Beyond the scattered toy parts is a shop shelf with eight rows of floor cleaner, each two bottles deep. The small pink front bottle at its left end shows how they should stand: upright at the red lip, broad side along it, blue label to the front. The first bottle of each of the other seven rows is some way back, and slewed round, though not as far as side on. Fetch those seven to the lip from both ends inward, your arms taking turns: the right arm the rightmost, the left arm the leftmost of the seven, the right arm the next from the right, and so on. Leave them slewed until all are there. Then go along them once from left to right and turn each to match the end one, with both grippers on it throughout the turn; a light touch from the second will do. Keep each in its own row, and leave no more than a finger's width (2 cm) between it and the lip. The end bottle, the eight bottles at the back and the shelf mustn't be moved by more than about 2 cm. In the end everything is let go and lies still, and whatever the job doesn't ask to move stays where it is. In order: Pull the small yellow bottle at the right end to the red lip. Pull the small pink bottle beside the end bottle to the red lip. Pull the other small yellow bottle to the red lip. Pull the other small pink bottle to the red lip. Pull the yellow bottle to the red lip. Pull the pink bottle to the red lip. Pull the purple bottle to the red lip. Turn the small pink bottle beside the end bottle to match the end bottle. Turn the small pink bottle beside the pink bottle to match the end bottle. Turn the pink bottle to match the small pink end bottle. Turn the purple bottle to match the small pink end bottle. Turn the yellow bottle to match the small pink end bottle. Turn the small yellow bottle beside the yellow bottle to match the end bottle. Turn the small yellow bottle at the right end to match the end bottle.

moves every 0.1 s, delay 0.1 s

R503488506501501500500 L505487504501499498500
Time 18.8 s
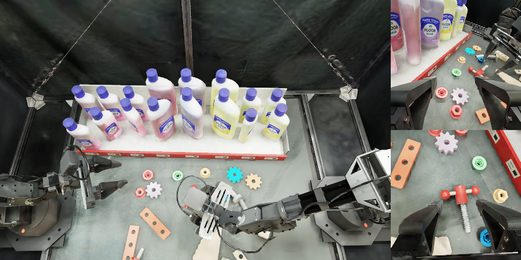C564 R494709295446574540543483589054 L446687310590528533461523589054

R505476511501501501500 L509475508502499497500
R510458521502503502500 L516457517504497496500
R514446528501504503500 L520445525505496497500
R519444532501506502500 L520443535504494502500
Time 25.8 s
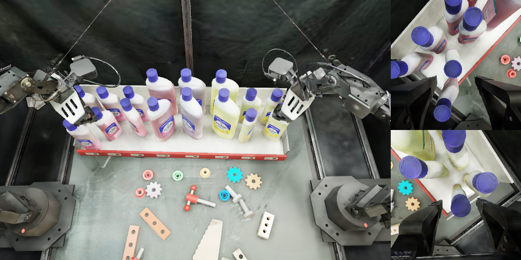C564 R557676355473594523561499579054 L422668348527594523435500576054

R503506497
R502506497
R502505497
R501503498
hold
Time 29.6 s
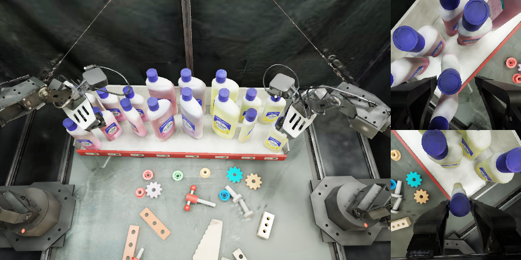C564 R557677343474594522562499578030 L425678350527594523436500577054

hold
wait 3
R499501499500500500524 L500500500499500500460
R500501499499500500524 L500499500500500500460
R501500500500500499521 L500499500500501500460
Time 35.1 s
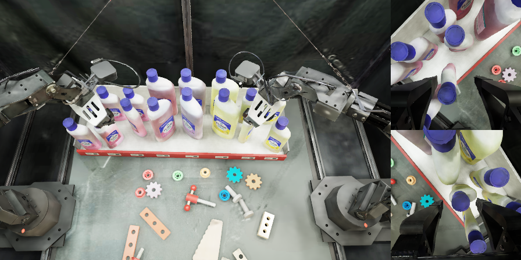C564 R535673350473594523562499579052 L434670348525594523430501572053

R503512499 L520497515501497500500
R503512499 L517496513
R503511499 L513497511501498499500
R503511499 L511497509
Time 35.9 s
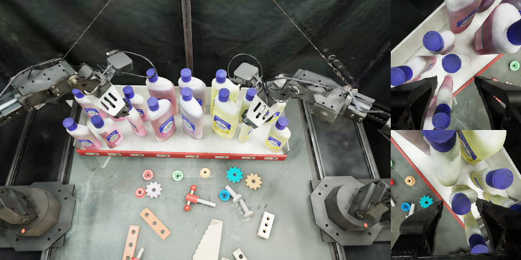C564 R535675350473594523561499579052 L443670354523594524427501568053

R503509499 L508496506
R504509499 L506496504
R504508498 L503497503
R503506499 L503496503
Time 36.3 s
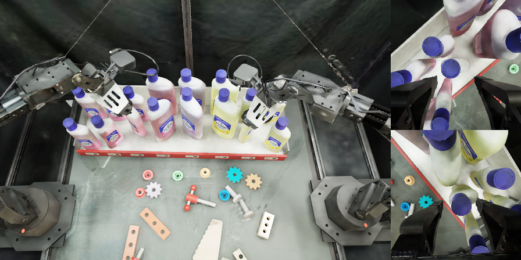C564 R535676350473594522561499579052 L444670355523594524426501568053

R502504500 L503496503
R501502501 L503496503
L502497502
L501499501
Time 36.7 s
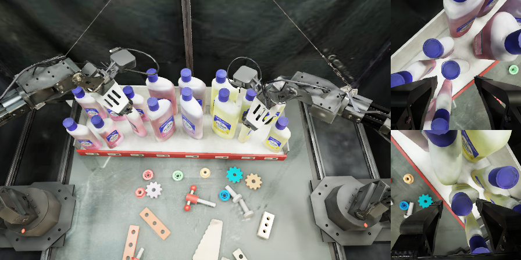C564 R535677349474594521561499579052 L445669355524594525426501568053

hold
hold
hold
R500500500500500500460
R500499501500500500460
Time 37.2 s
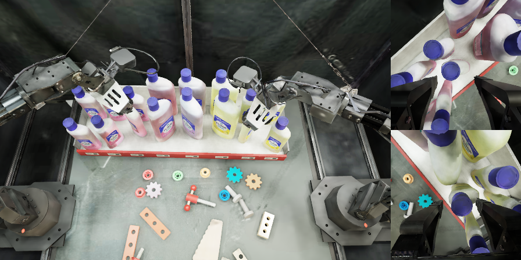C564 R535677350474594521561499579046 L445669356524594525426501568053

R500500500500500500460
R500500499500500500470
R500500500500500500470
R500500500500500500470
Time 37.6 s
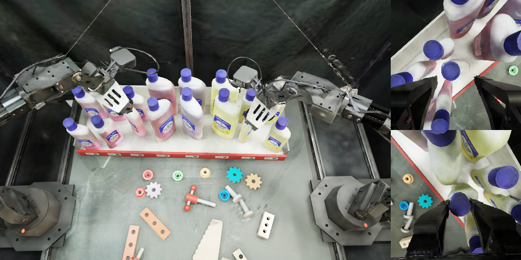C564 R535677350474594521561499579030 L445669356524594525426501568053

R500495499 L500504500
R500491499 L501507501
R502489490 L500511501
R503487484 L499513500
R501488484 L499512499
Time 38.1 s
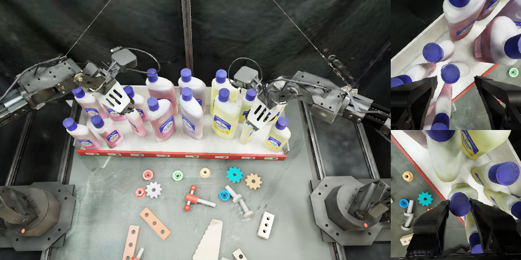C564 R537677348476595520561499579030 L446670357525593526427501568053

R501492482 L498511499
R501494484 L498512499
R501495486 L498512499
R500496491 L498512499
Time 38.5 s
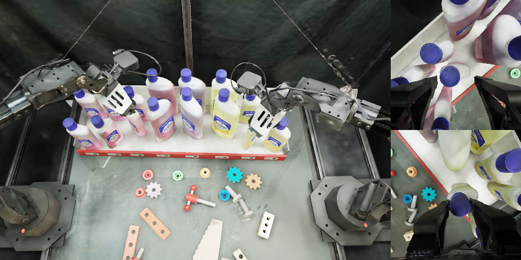C564 R538676344475595520561499579030 L446672357525593526427501568053

R499497495 L498513499
R499497497 L497511499
R498498498 L497511499
R498500498 L497510499
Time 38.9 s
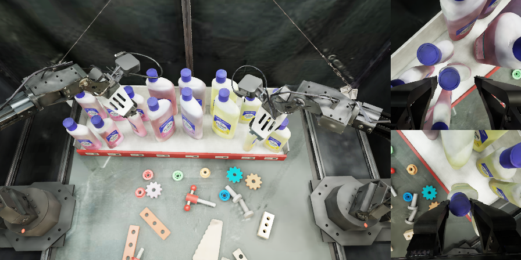C564 R538677342476595520561499579030 L447675357525593526427501568053

R498503498 L497510499
R498501498 L498509499
R497501498 L497507499
R498501498 L497505498
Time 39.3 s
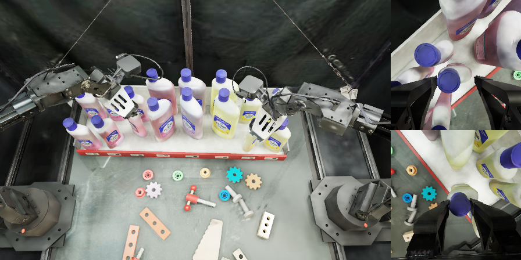C564 R538677342474594521561499579030 L447677357525593526427501568053

R498501497 L497505498
R498501498 L497505498
R498501497 L496505499
R499501497 L497504499
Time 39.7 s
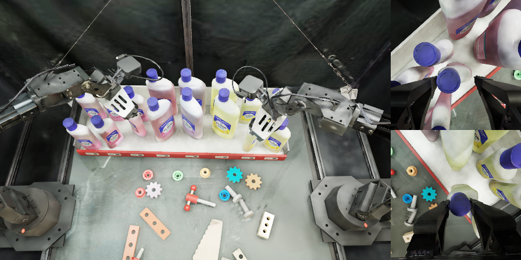C564 R538677342474594522561499579030 L447677357524594525427501568053

R499500498 L498502500
R499501498
R499500498
R499501498
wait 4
R500501500499500500524 L500500500500499500460
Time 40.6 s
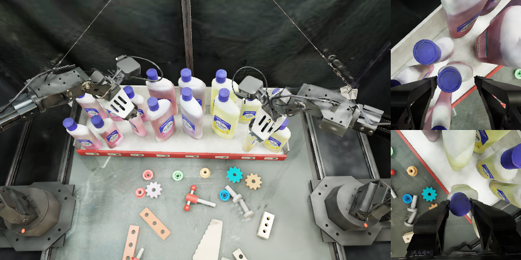C564 R538677342474594522561498579030 L446678357524594525426501568053

R500500500499500500524 L500500500500499500460
R500500500500500500521 L500500500500500500460
R501499503 L501499500500500500470
R502499504 L501500499500500500471
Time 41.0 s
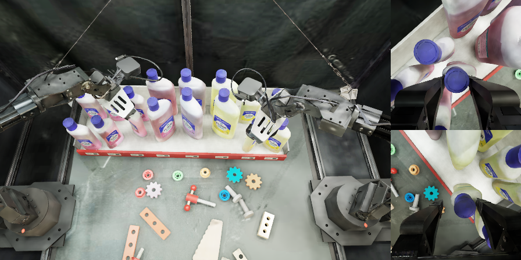C564 R537678341474594520561500579052 L446678357524594525426501567030

R502498504 L501500500500500500471
R501499503
R501486502 L501495499
R502474501502500502500 L501491498
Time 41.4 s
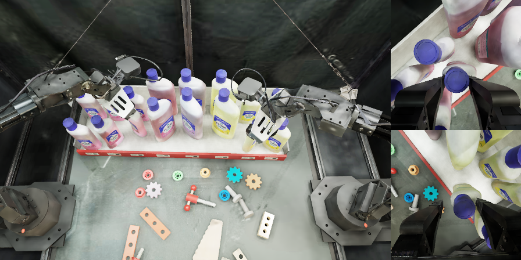C564 R538678341474595520561499580052 L446678357524594525426501567029

R494463507503500504500 L500489485
R486458513505500506500 L501488473
R478464520505500507500 L502489470
R472472524505499506500 L502491474
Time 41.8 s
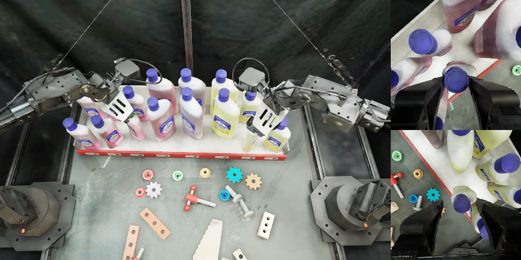C564 R535668343471593523561499579052 L446677352522595524425501566029

R470477525504499506500 L499494481
R478482519503500505500 L499494487
R481484517503500504500 L500495492
R483485516503500503500 L500497496
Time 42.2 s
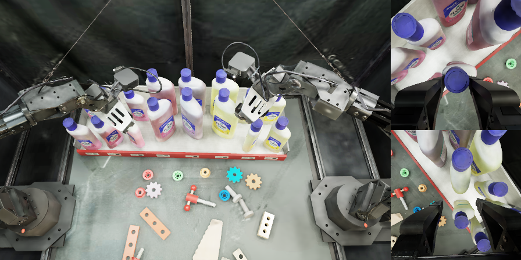C564 R527662349466590526560499580052 L446677346522594524426501567029

R484485515503500504500 L500497498
R490489510502500503500 L500496499
R491490509502500502500 L501496499
R491489510502500503500 L501497499
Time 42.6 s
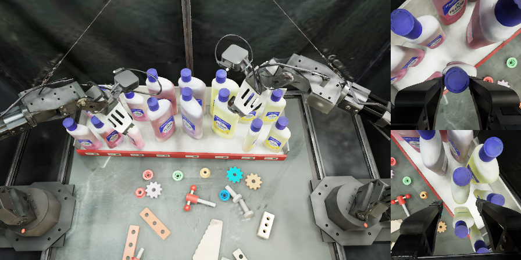C564 R523660352464589528560499580052 L445678346522595524426500567029

R491489509502500503500 L501498499
R492489509502500503500 L501498499
R492489508502499502500 L501499499
R493489508502500502500 L501500499
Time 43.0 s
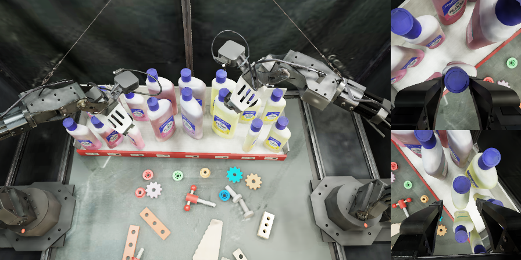C564 R520659355463588528560499580052 L445678346523594524426501567029

R493489508502500502500 L501501499
R496491506
R497492504 L500501498
R498492503 L500501498
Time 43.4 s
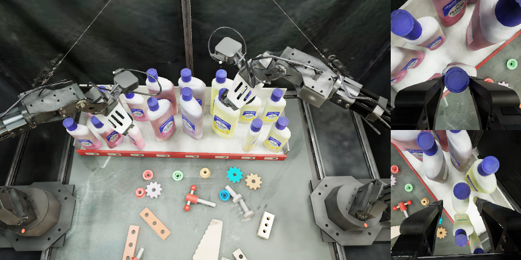C564 R518657356462588529560499580052 L446678346523594525426501567029

R499493503 L500501497
R499493502 L500501498
R499493502
R499494502 L501500498
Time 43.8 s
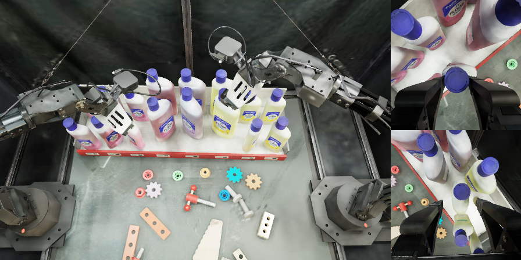C564 R518657356462588529560499580052 L446678346524594525426501567029

R500496502
R500498501
L500501498
hold
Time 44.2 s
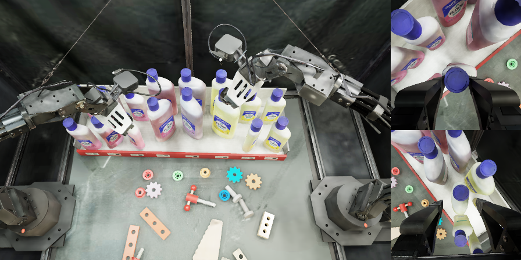C564 R518656357461587530560499580052 L446678346524594526426500567029

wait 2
L500500499500500500525
L500500499500500500525
L500501500500500500521
L500498503
L500498503
